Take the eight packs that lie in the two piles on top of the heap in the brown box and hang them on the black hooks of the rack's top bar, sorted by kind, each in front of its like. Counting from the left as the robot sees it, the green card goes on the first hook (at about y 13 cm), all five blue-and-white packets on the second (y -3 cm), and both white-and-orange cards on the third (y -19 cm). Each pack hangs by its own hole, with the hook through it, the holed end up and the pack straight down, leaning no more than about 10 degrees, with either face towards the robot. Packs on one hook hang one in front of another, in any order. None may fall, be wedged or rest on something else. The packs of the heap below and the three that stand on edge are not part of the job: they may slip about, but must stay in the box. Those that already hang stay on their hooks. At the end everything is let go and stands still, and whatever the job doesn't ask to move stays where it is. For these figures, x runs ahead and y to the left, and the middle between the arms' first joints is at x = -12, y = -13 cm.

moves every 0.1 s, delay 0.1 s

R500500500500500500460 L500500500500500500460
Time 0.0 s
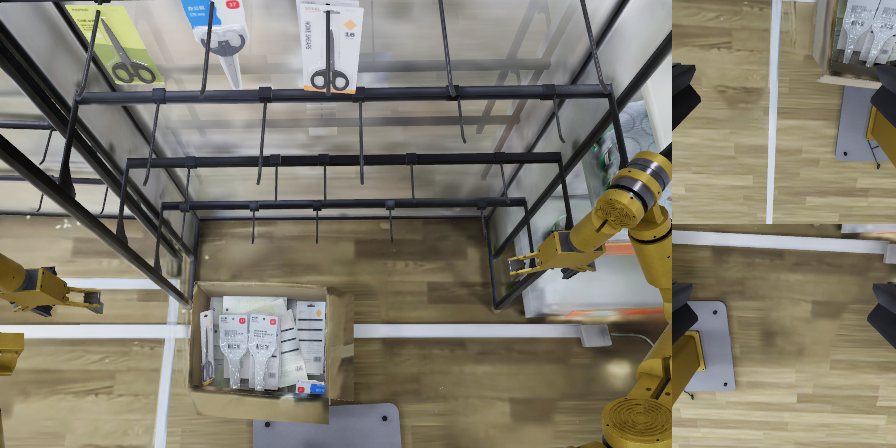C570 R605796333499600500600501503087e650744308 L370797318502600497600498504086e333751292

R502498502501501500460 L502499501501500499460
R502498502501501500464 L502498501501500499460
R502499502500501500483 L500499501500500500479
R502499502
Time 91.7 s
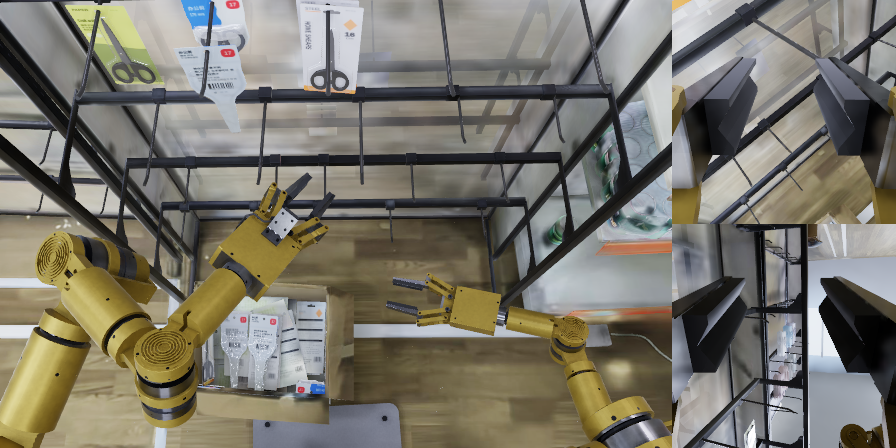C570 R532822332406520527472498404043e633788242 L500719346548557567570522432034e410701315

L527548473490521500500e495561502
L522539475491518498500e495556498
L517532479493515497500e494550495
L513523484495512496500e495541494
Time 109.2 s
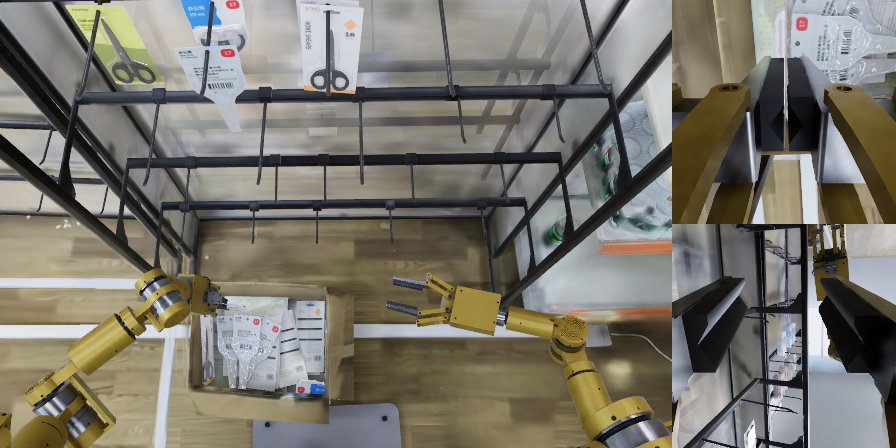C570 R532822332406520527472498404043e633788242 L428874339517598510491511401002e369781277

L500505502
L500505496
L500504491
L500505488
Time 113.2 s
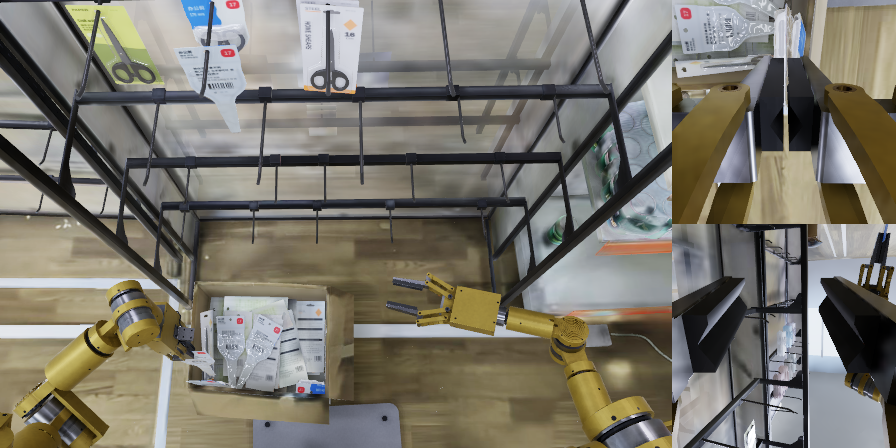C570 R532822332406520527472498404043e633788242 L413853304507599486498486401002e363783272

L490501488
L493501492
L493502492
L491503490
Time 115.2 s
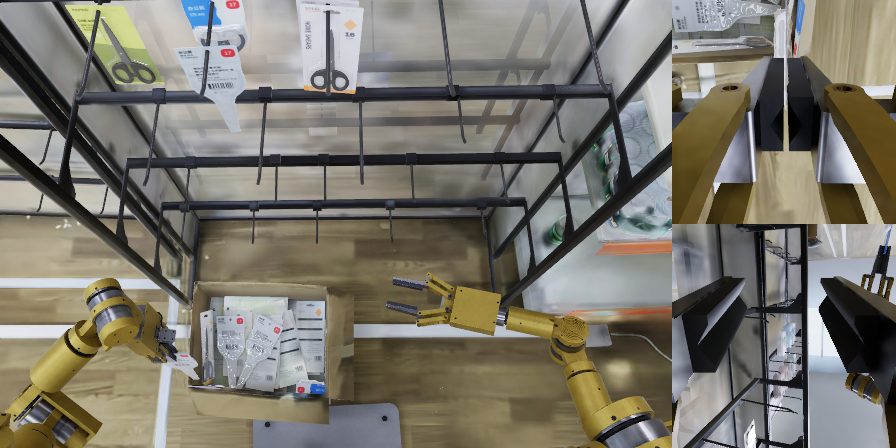C570 R532822332406520527472498404044e633788242 L406842305506599485499485401002e361782273

L504490508
hold
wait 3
R500502501e498501500
R498506506503501499500e494502500
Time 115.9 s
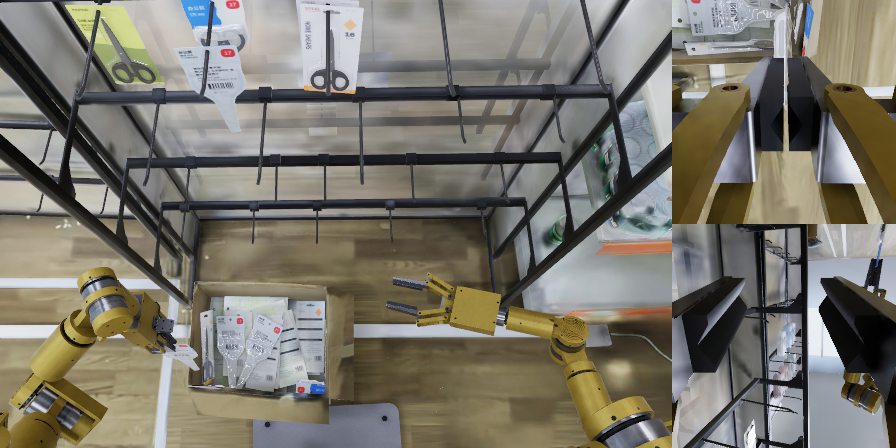C570 R531822332406520527472498404044e632788242 L407839307507599486499486401002e363780277

R495510511506502498500e488504501
R491515514508502498500e481506503
R487519517510502497500e474508505
R482521518511502496500e469508506
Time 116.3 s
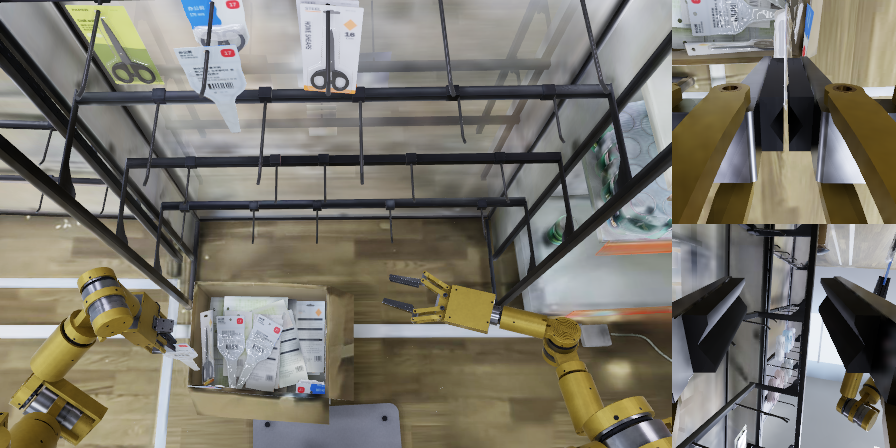C570 R529829337408522531471511405044e625790244 L407839307507599486499486401002e363780277

R476522517512501496500e466508507
R470523514513500496500e462507509
R464522510513499496500e459505509
R457520506513498496500e458503510
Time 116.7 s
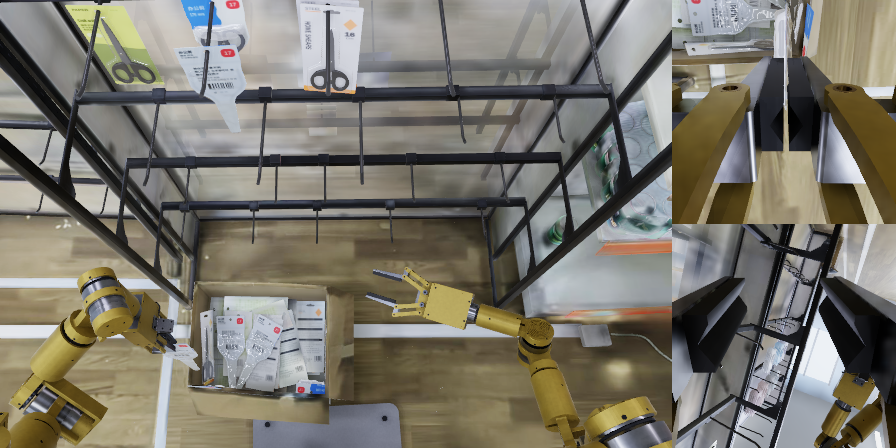C570 R516841343409523536474535410044e609793248 L407839307507599486499486401002e363780277

R452517502513497496500e458501510
R447513496513495497500e458499511
R444508492513494497500e459497511
R444503489512494498500e462495510
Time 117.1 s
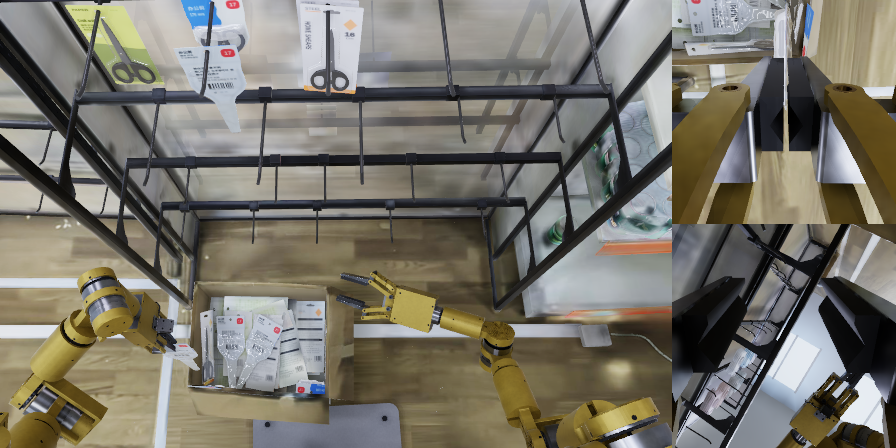C570 R495848341408522533484555418044e594792252 L407839307507599486499486401002e363780277

R447500486511493498500e466494509
R452498486509494499500e470493508
R460495488507495500500e476494506
R470495489505496500500e482495505
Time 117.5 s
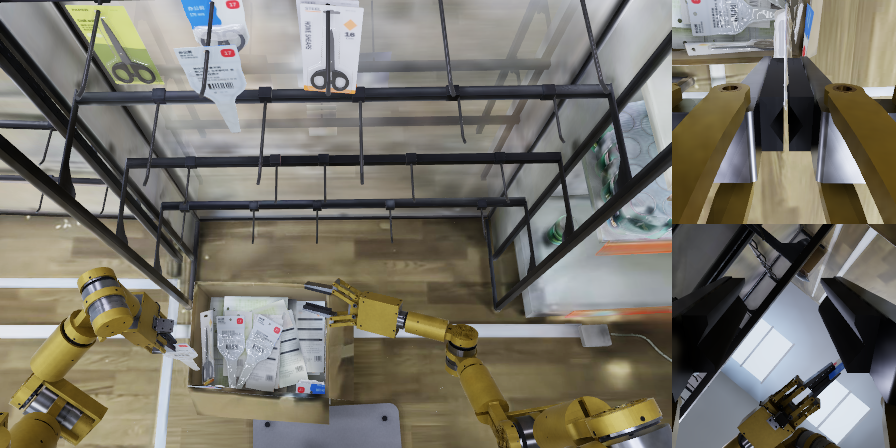C570 R477848336406521528492566425044e583790255 L407839307507599486499486401002e363780277

R482496494504497500500e489497503
R492498497e496499502
R498499500
hold
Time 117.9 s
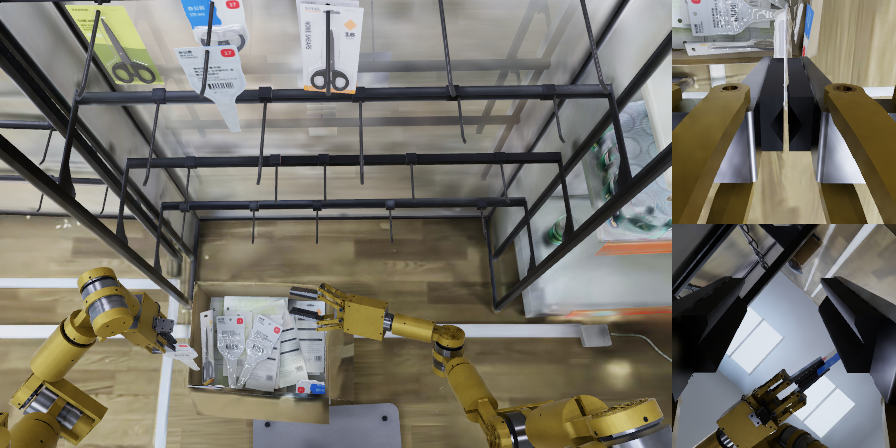C570 R474847334406520526494567426044e580789256 L407839307507599486499486401002e363780277

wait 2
L505500502501500499499
L511500504502500498499
L514500505502500498499
L514500505502500498499
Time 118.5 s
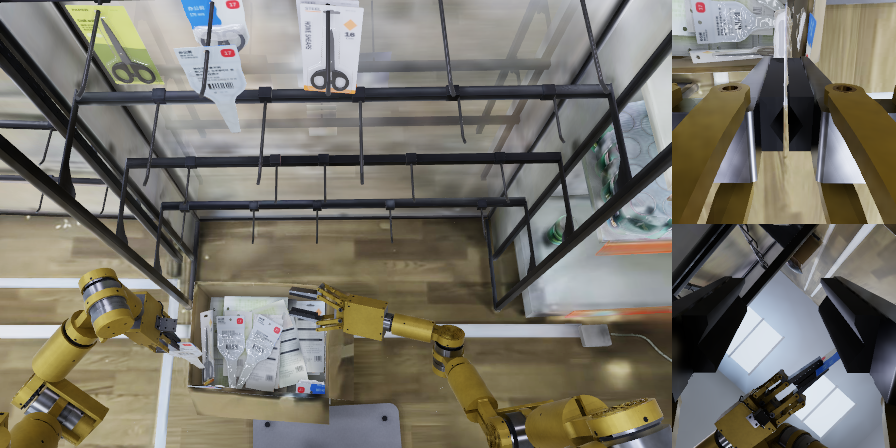C570 R474847334406520526494567426044e580789256 L410839308510599488498488401002e364780277

L514500505503500498499
L514500504503500499499
L514500504502500499499
L511500504502500498499
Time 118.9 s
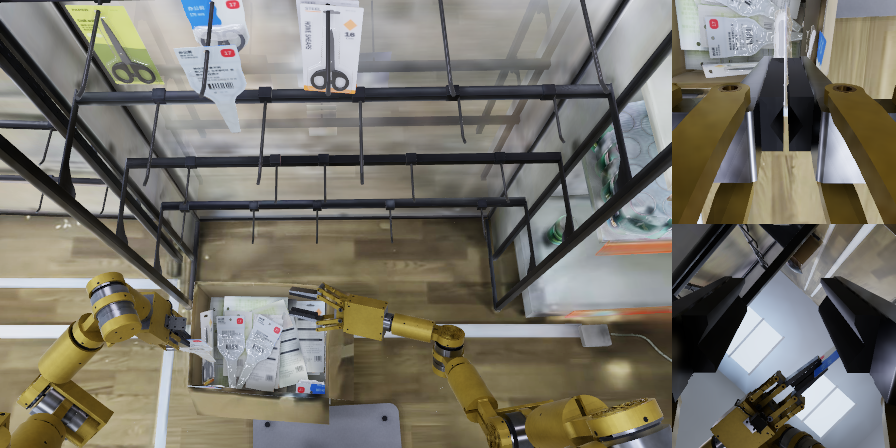C570 R474847334406520526494567426044e580789256 L417839310512599492498492400002e366781277

L511500504
L512501504502500498499
L514500505503500498499
L513500505503500499499
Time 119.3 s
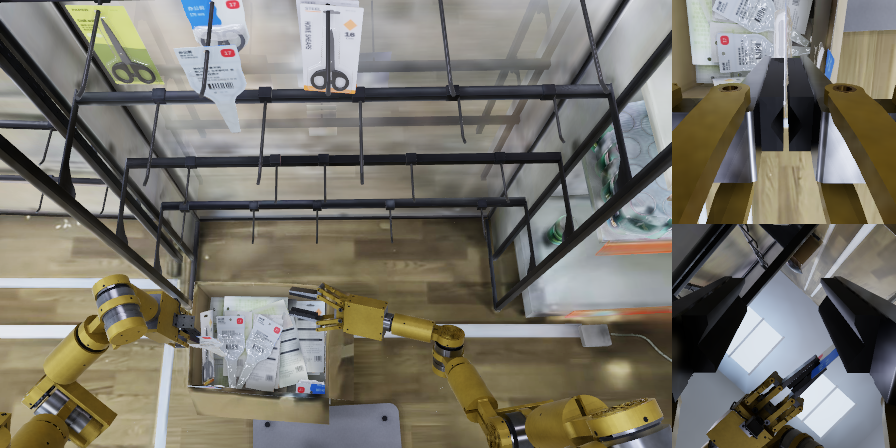C570 R474847334406520526494567426044e580789256 L421839312514599495499495400002e368781277

L514500504502500498499
L514500504502500498499
L514500504502500498499
L511501503
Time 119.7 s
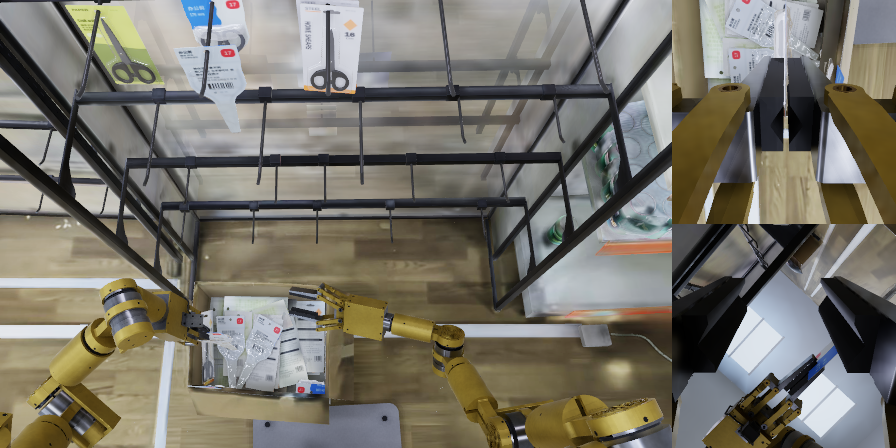C570 R474847334406520526494568426044e580789256 L427839314518598498498499400002e370782276

L510501504502500499499
L512501505504500498499e508504494
L513501505504500498499e509504493
L515501503503501498499
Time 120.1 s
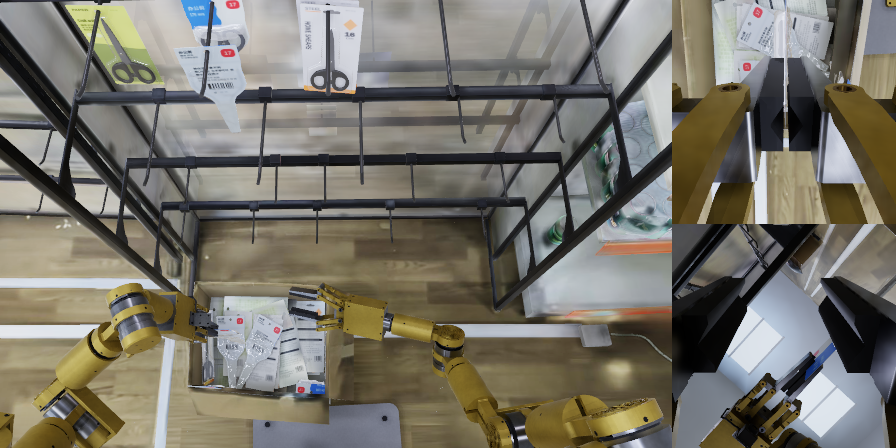C570 R474847334406520526494568426044e580789256 L432839316520598503499503400002e373783275

L514501505503501498499
L513501505503500499499
L513501505503500499499
L511501503
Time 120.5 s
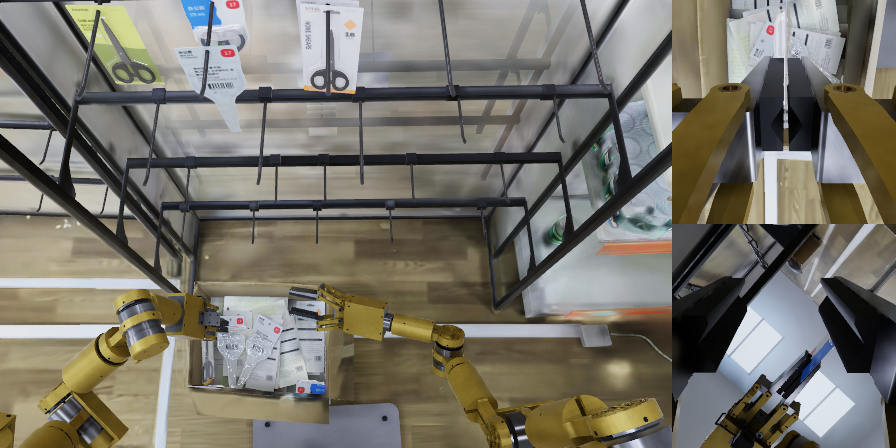C570 R474847334406520526494568426044e580789256 L438839318522597508498508400002e374784274

L509502505504501499499
L510504508507501498499
L510505506507501498499
L509505506506501499499
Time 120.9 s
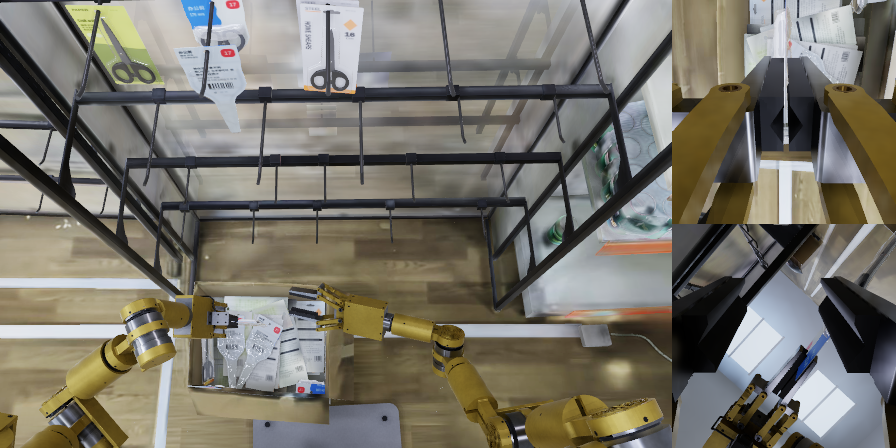C570 R474847334406520526494568426044e580789256 L443840321525596515498516401002e375785271

L510505507506501499499e504506487
L506504504504500499499e505505489
L506505502504500499499
L506506508508501499499
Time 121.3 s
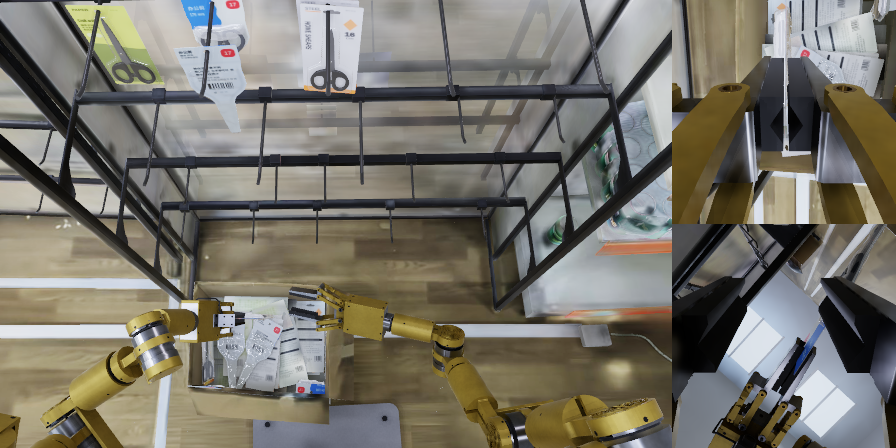C570 R474847334406520526494568426044e580789256 L447842325527593524498526403002e374787265

L507508508509502500499
L506508506508502500499
L506507506508502499499
L505508507508501499499
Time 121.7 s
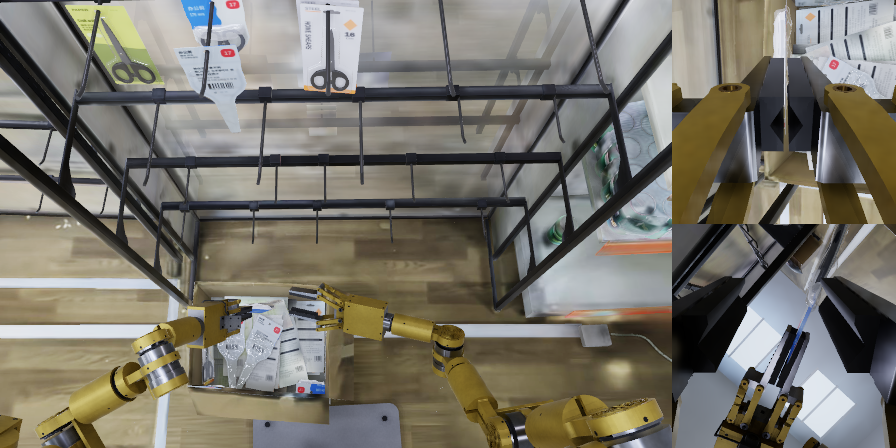C570 R474847334406520526494568426044e580789256 L450843329530589535496537407002e372788260

L505510508508501500499
L505509506508501500499
L505508506508501500499e497503481
L506509507508502500499e498503480
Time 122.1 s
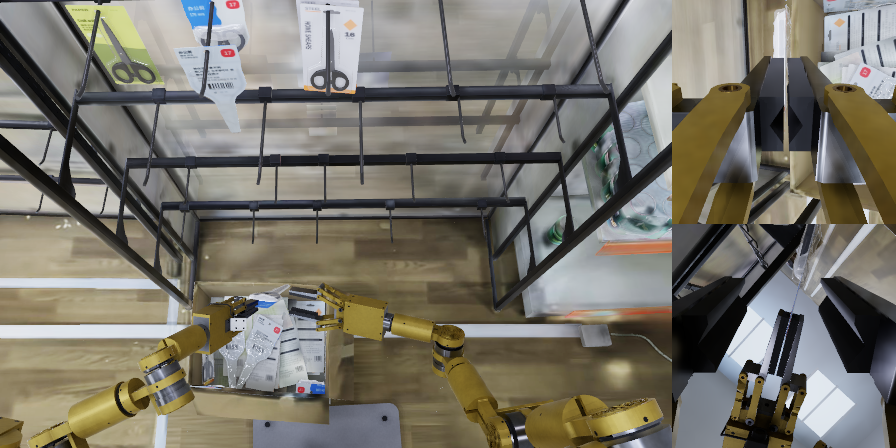C570 R474847334406520526494568426044e580789256 L453846333532583546496549413002e369789254

L506510507508502499499
L505509506508501499499
L506506503507501500499
L511504501507501500499
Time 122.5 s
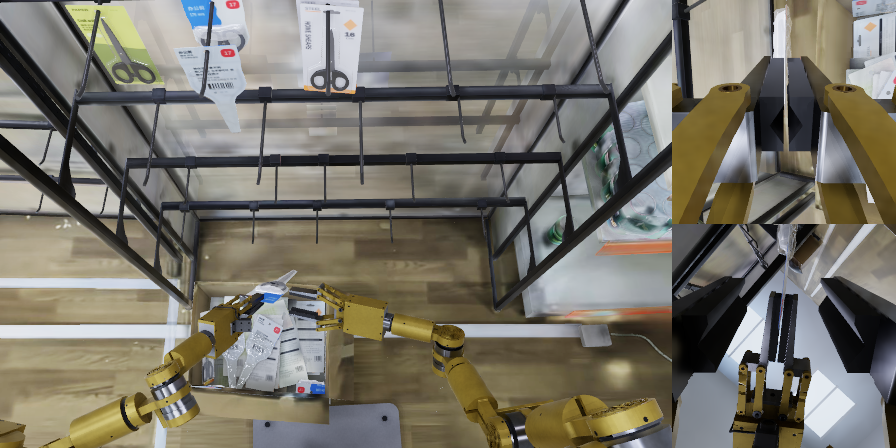C570 R474847334406520526494568426044e580789256 L456848336534576555495560420002e368790247

L513502501508501500499
L511502499506501500499
L514495491503501500499
L519487484
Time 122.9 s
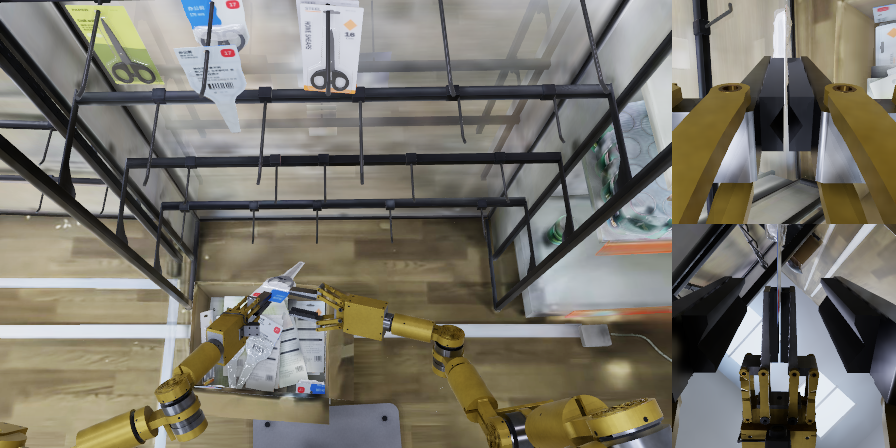C570 R474847334406520526494568426044e580789256 L461847336535571561494567426002e371791243

L523482481
L524480481
L524480481
L524480481
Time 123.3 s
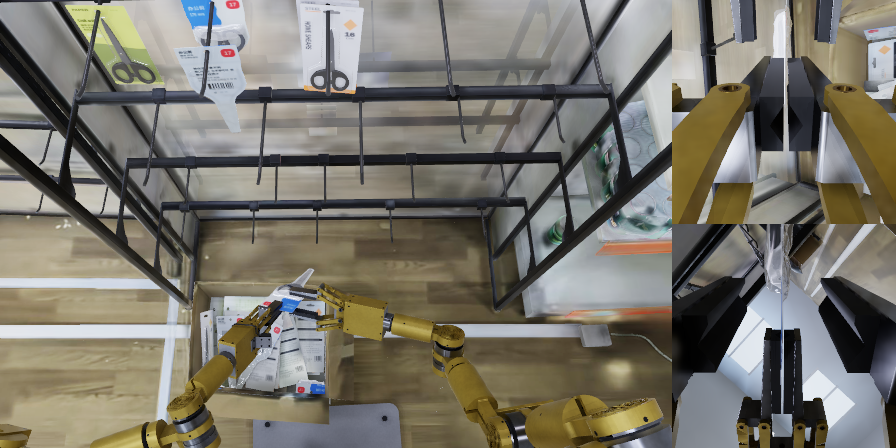C570 R474847334406520526494568426044e580789256 L469840328535571561494567426002e378791240

L515488488
L507496496
hold
hold
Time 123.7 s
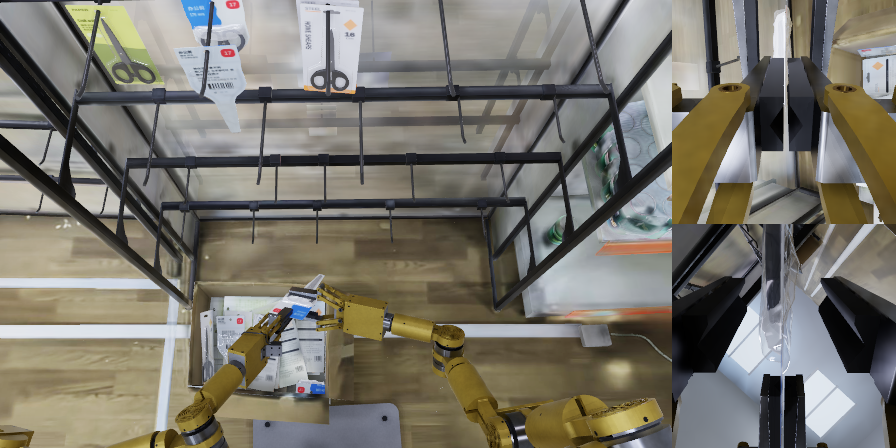C570 R474847334406520526494568426044e580789256 L474837325536571561494567426002e382791238

R500500500500500500460
R500500500500500500460
R500500500500500500468
R500500500500500500488
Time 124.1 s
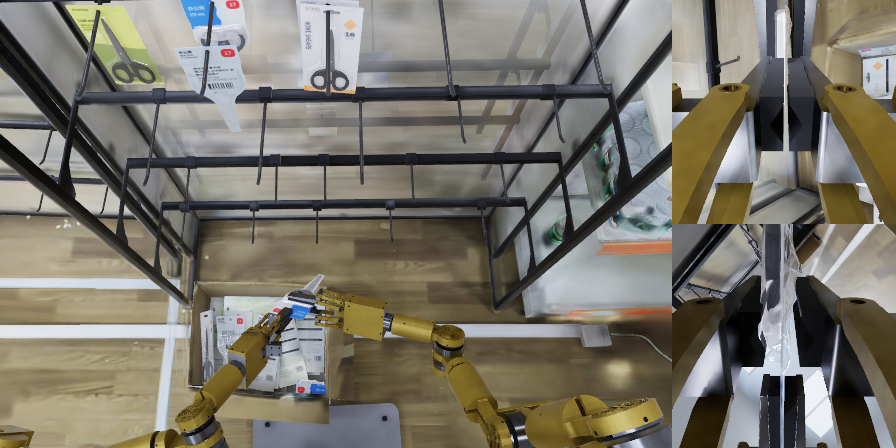C570 R474847335406520527494567426007e580789256 L474837325536571561493567426002e382791238

R500500500500500500494
R500500500500500500494
R500500500500500500494
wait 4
L500500500500500500534
L500500500501500500534
L498496496501500500540
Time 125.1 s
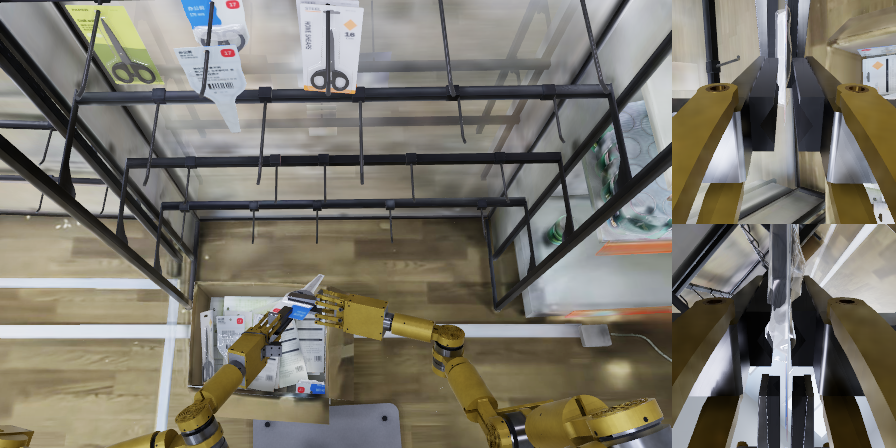C570 R474847335406520527494567426007e580789256 L474836325536570562495567426027e382791237

L496493491500500500533
L496490491500500500521
L496490491500500500509
L498493494
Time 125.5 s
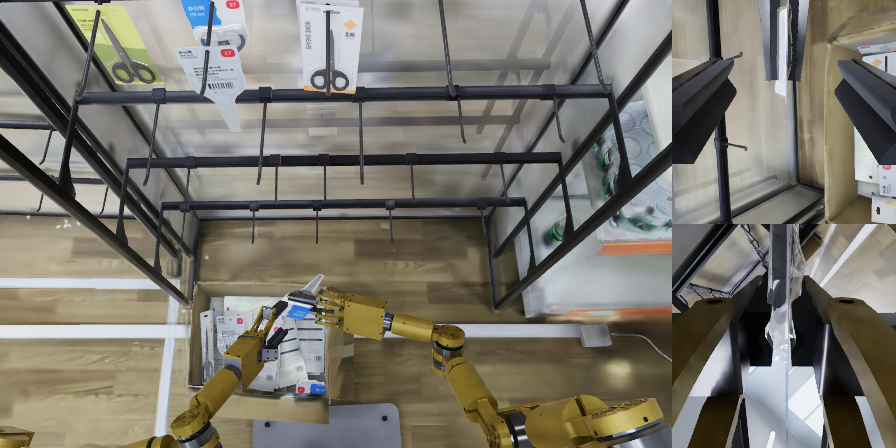C570 R474847335406520527494567426007e580789256 L471833322535571562495567426059e382791234

R500500500478505505494 L500497497492485486532
R500500500457510511494 L500499499485469472532
R500500500453510512494 L501501498482464468522
R499500499453510512494e504501502 L501503496482465468505
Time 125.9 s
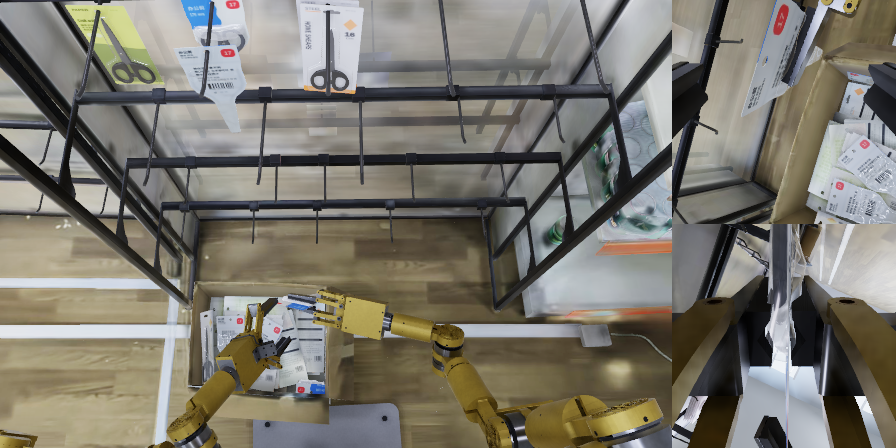C570 R473847334406520526478520405007e580789256 L471832322536570562542547422090e387790226

R500500500453510512494 L501501497482464468500e517493476
R500501499453510512494 L500502496481464468500e515494482
R500500501453510512494 L501500499483465469500
R500500500454510512494 L501501498483465469500
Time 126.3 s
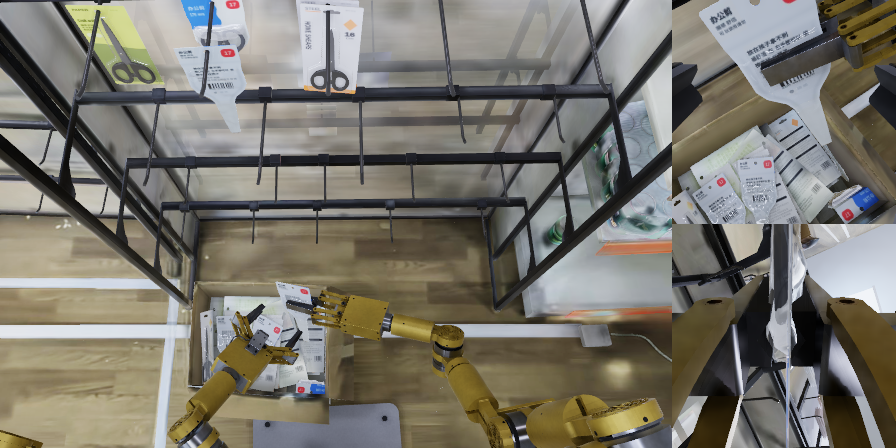C570 R473847334406520526467439428007e581790254 L471831322536570562591488461090e395787216

R496489491475506506494 L500491506490480483500e513498502
R491478481495501501494 L497480515497495497500e502509530
R488475474 L496469527503499501500
R488476475 L497470526
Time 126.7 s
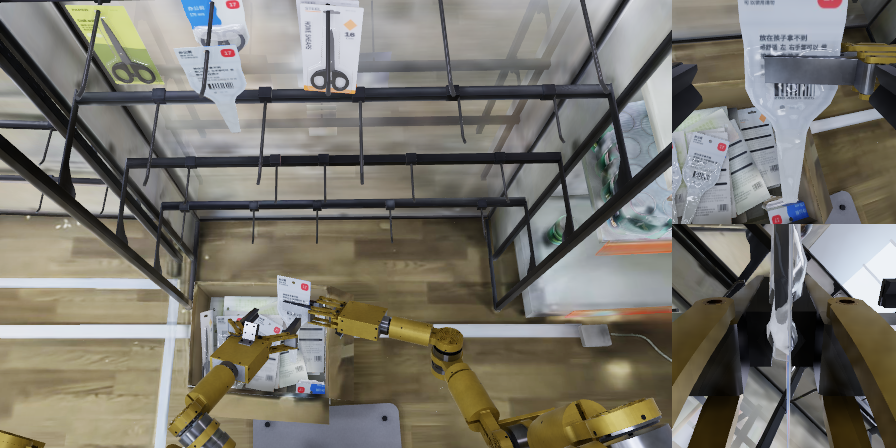C570 R471840330406521527467429438007e581790249 L469826326533571562594479473090e400787218

R493486485 L499482515e502505526
R498496494e506501495 L501492507e496504517
Re506501500 L499498503
hold
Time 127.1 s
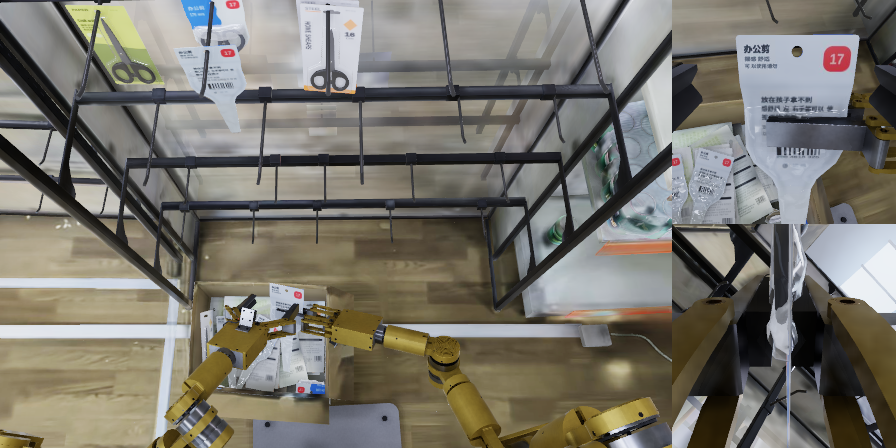C570 R469836325406521526467429438007e582790243 L469822330533571562594479474090e401788224

hold
hold
R493494495
R487488491501501500493
R487484487
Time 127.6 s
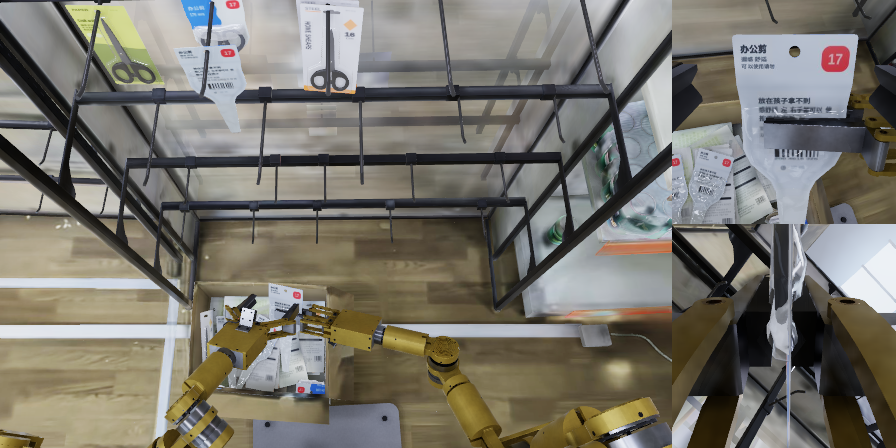C570 R466833324406520527466429438007e582790240 L469822330533571562594479474090e401788224

R490485486
R492486486e509500489
R493485486e512501490
R497492490
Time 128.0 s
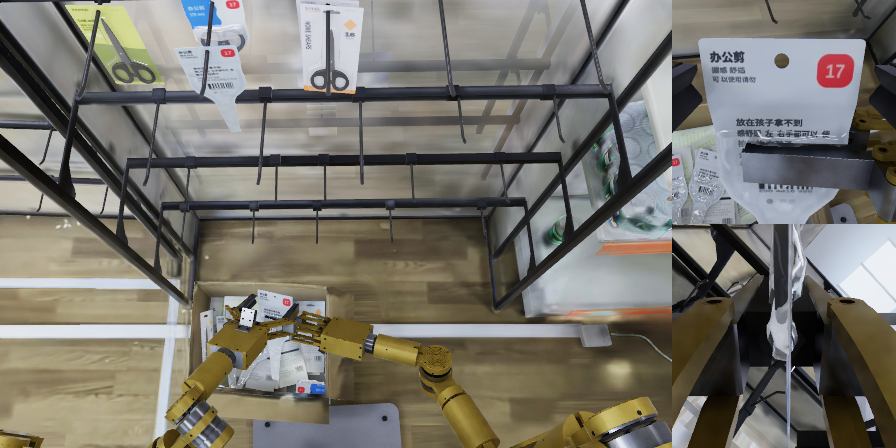C570 R462827319406520528467429438007e583789236 L469822330533571562594479474090e401788224

R500498497
hold
hold
hold
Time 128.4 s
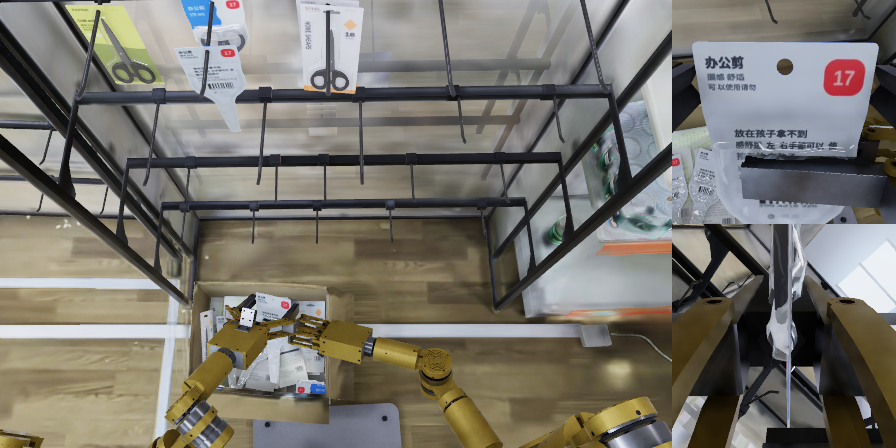C570 R462827318406520527467429438007e584790235 L469822330533571562594479474090e401788224

hold
L500500500500500501480
L500500500500500501480
L501500500500500500486
L500500500500500500488
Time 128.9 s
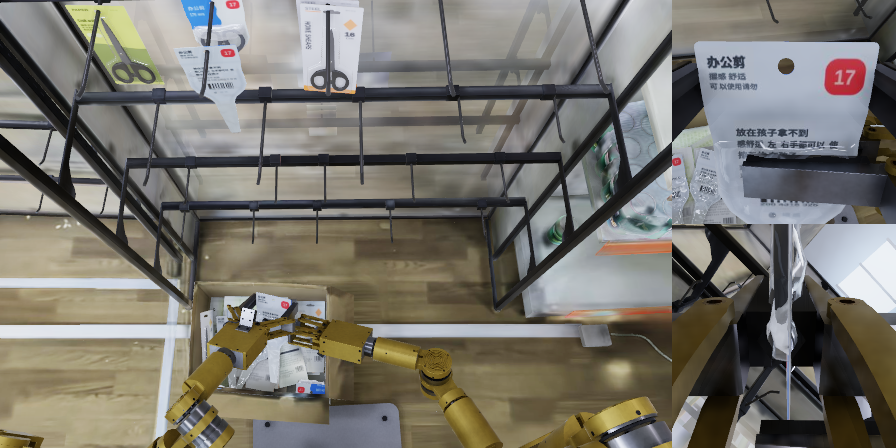C570 R462827318406520528467429438007e584790235 L469822330533571562594479474083e401788224

L500500500500500500488
L500500500500500500488
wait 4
R500500500500500500539
R500500500500500500539
R500500500500500500532
R500500500500500500512
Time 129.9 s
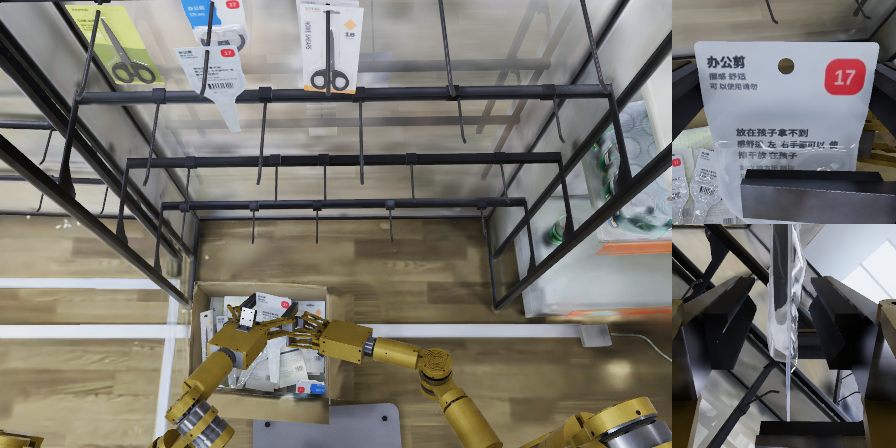C570 R462827318406520528467429438043e584790235 L469822330533571562594479473083e401788224

hold
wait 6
L495499504
L491497508
L489496510e484506524
